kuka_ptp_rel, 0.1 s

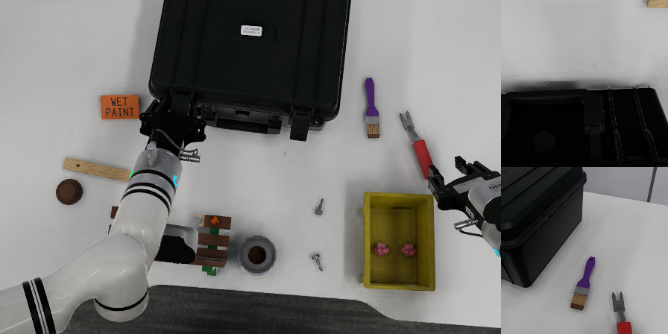R joints -7 115 -89 -82 54 43 -50, 389 -258 91, 64 28 -71, 41 -91 1, 36. L joints -26 -111 147 82 30 -57 92, 440 131 121, 81 -3 -59, 3 100 0, 32. Camera 156 3 975, 23 2 -97, 10 -99 0

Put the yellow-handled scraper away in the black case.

R: GRIP(35.6)
L: PTP_REL {A1 0.08, A2 -0.07, A3 0.05, A4 -0.01, A5 0.28, A6 0.01, A7 -0.11}
L: GRIP(48.1)
